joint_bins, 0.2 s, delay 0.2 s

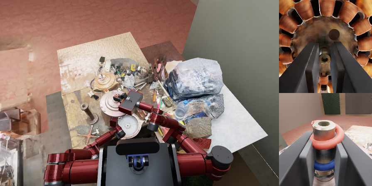R joints 158 -119 40 87 21 -63 -144, 398 114 504, 47 87 -16, 85 -50 -18, 15. L joints -101 -107 141 -55 2 -94 132, 386 132 399, 12 -15 98, 97 -19 -15, 11. Camera -87 0 1315, 53 -3 -85, -6 -100 0

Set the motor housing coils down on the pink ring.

130 128 128 128 130 127 127 39 129 128 128 126 129 129 129 0
